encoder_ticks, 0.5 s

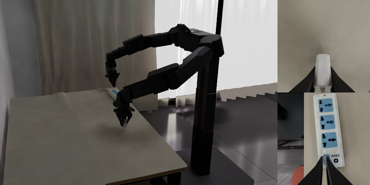R joints -61 58 77 -57 4 72 -28, 418 -422 61, 1 50 -87, 100 -2 -1, 6. L joints 73 -27 -99 55 65 -41 -56, 531 190 46, 1 -6 -100, -97 -26 0, 23. Camera 982 1689 803, -32 -88 -34, -94 34 0
1359,2703,2930,1396,2096,2862,1727,6,2875,1740,917,2669,2792,1578,1414,23

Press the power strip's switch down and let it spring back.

1338,2698,2985,1406,2084,2837,1710,7,2885,1863,850,2559,2836,1597,1213,0
